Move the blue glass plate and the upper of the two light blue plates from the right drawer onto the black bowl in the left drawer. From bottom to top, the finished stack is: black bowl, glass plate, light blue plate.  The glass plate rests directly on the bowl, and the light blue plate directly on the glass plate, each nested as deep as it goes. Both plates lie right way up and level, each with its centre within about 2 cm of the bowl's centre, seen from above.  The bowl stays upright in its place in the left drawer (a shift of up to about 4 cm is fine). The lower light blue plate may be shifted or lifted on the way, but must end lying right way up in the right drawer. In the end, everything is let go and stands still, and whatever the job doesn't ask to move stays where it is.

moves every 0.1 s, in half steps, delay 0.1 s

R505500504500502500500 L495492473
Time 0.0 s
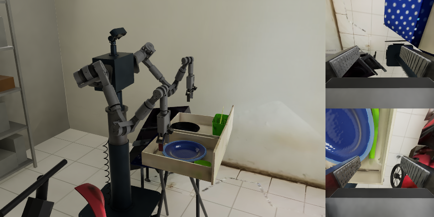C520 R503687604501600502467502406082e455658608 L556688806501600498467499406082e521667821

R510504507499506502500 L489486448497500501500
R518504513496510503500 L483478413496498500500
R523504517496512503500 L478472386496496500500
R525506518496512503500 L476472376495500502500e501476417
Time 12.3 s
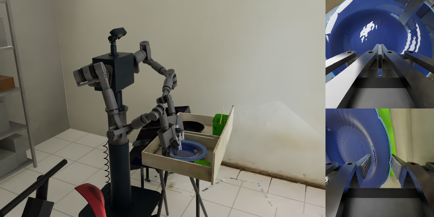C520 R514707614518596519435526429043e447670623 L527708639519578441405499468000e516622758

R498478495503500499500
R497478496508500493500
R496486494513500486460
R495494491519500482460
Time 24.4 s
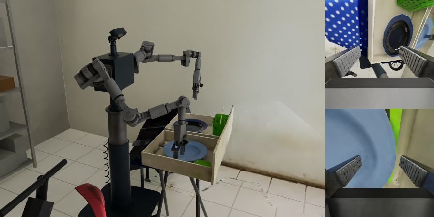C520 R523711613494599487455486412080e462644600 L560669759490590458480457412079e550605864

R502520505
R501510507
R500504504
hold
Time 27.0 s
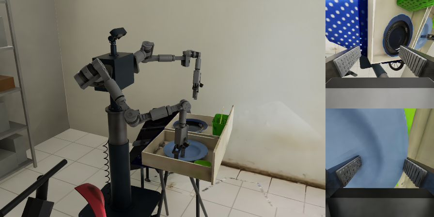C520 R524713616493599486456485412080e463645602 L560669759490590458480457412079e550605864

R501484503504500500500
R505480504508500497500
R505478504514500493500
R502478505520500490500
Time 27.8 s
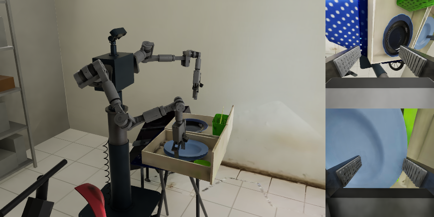C520 R526703620508598518456520412080e452648593 L560669759490590458480457412079e550605864

R500474500540502481500
R498474499540502481500
R501476498537502482500
R499480497534502483500e464530505
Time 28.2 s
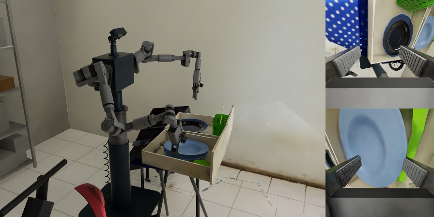C520 R527696620524584549463555425081e441654589 L560669759490590458480457412079e550605864

R493482490532500484486e468528507
R490484484530500488486
R491490482527502489476
R492492483523502489488
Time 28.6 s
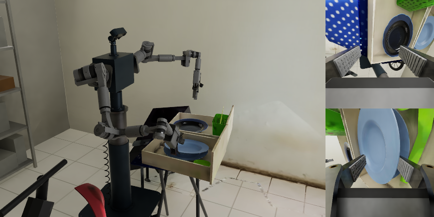C520 R526693618532569565470572438059e436658590 L560669759490590458480457412079e550605864

R492496485522500490480
R494498489522500490487
R495500491518502491479
R495502491517500492488
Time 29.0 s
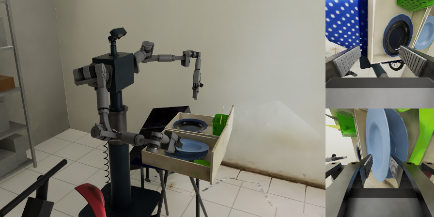C520 R524692616537555574476583450032e433660590 L560669759490590458480457412079e550605864

R495504491514500493469
R497504492511500494479
R496504494511500496491
R497502496510502498500
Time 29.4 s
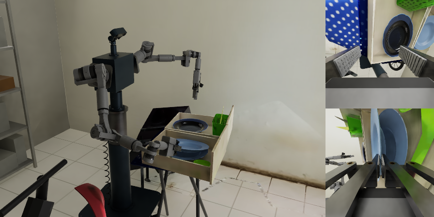C520 R524692614540545580481589459003e433660590 L560669759490590458480457412079e550605864

R497478496511500494500
R497456496514500493500
R498444495511500494498
R500438496509500495498
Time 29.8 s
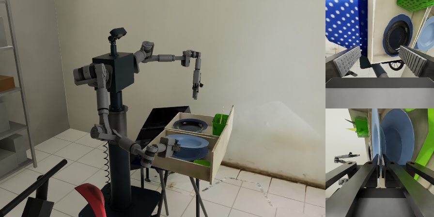C520 R523685614541536584483593468003e433660590 L560669759490590458480457412079e550605864

R502464496
R501492498
hold
hold
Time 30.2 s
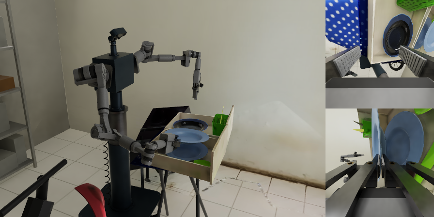C520 R523680614542534584484594470003e433661592 L560669759490590458480457412079e550605864

hold
R500496529
R497494558
R496494598501506498498
R496494626501512498498
R496498637502514496498
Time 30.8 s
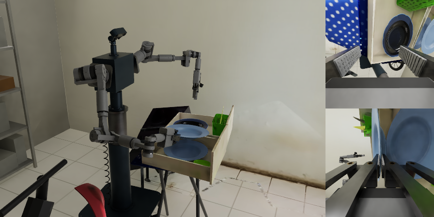C520 R523678636547534581483594470003e426672607 L560669759490590458480457412079e550605864

R499502641504516497498
R499506643503520499498e457556645
R501508644503522499498e451544653
R507508647504524497498
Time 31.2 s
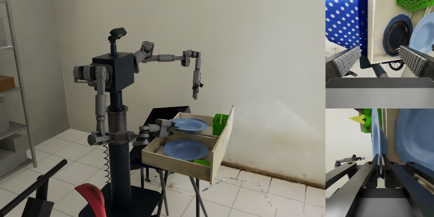C520 R524680666561533572479594474003e415682636 L560669759490590458480457412079e550605864

R508514645503526499498
R509512632503524499498e428498636
R512512616504524497498e420494573
R506512582503516499498
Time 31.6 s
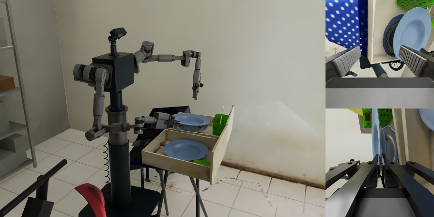C520 R527683692573532560476595479003e403684658 L560669759490590458480457412079e550605864

R501510555502508501498
R503504526e484500492
R497500507e493502486
hold
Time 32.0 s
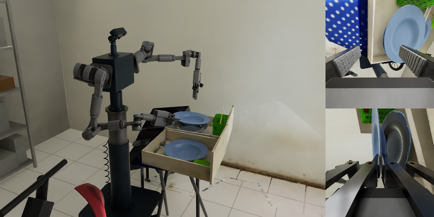C520 R527684697575531558475595481003e397683661 L560669759490590458480457412079e550605864

hold
hold
hold
R499514497
R498528495
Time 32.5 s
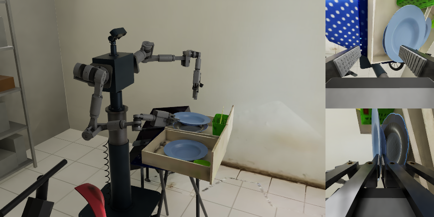C520 R528685697575531558476595481003e397684657 L560669759490590458480457412079e550605864

R499530497498500504498e492506452
R500528500495500506498e499506440
R497524501492498507498
R500516500495500506498
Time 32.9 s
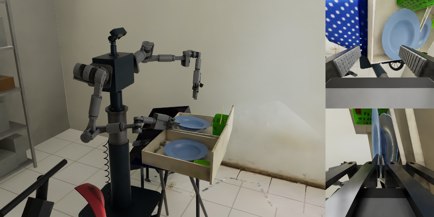C520 R528690696574535557472594478003e397684651 L560669759490590458480457412079e550605864

R502508501490500511514e524502463
R503508504487500518511e544502452
R503506499480498519515
R503502499478498523508
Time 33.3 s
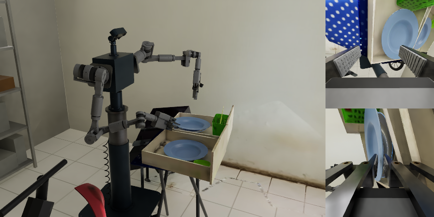C520 R527695697566554552457584467016e409683645 L560669759490590458480457412079e550605864

R503500499478500527509e600488476
R501498498476500528506e614478463
R502498496473498529506
R506492501474500532500
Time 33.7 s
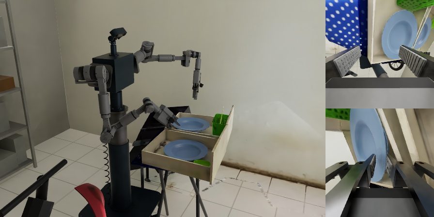C520 R526696695550578539438563453024e432677644 L560669759490590458480457412079e550605864

R507490503472500531500e638438494
R507490503472498531500e632428487
R508494497472498531500
R506494501475500530500
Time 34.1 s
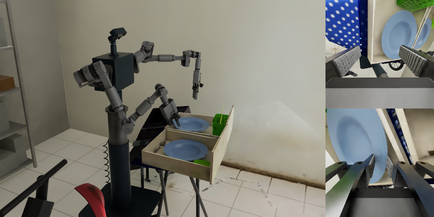C520 R526696695527594521425534443025e454666645 L560669759490590458480457412079e550605864

R505494504488498516500e554456503
R505494504e518484486
R502500496
hold
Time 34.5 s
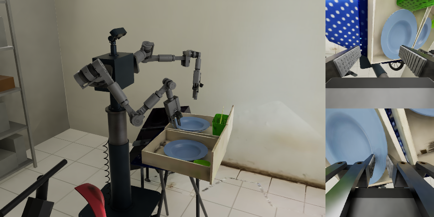C520 R526695697523596519424529441025e462660646 L560669759490590458480457412079e550605864

hold
R500500500494500508500
R498498499486500516500
R500484500491500509500
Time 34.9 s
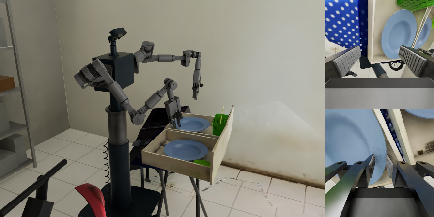C520 R526696695517598514423522441025e465658646 L560669759490590458480457412079e550605864

R501472503e526474477
R491454491504500495516e519480458
R485432480505500489516
R475434477507500490540
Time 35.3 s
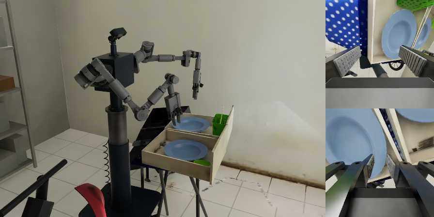C520 R524686695519597515423525441038e469653643 L560669759490590458480457412079e550605864

R467440471507500490540
R466452469507500490532e499498455
R465464471506500492514e498498453
R475478473
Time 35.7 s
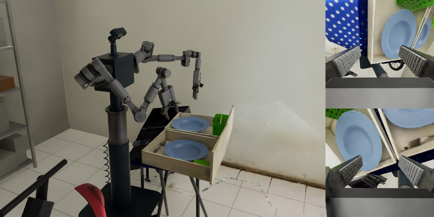C520 R516674689526594521426533442080e469653637 L560669759490590458480457412079e550605864

R483488483502500496500
R492494494
Re502496490
Re502494490
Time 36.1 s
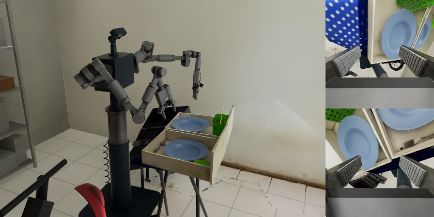C520 R514673687527594522426535443080e468653633 L560669759490590458480457412079e550605864

hold
hold
hold
hold
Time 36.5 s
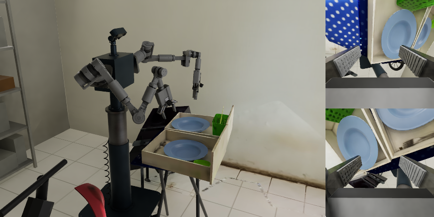C520 R514673686527594521426534442080e468653633 L560669759490590458480457412079e550605864

hold
hold
hold
hold
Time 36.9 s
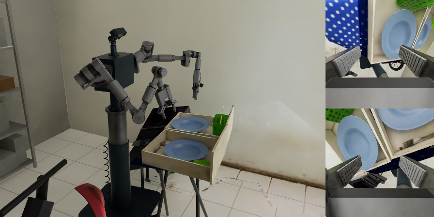C520 R514673686527594521426534442080e468653633 L560669759490590458480457412079e550605864

hold
hold
hold
hold
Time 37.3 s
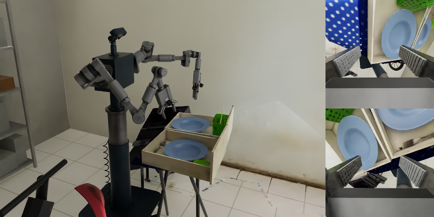C520 R514673686527594521426534442080e468653633 L560669759490590458480457412079e550605864

hold
hold
hold
hold
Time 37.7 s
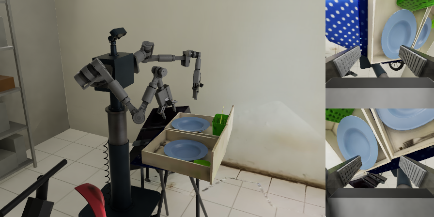C520 R514673686527594521426534442080e468653633 L560669759490590458480457412079e550605864

done
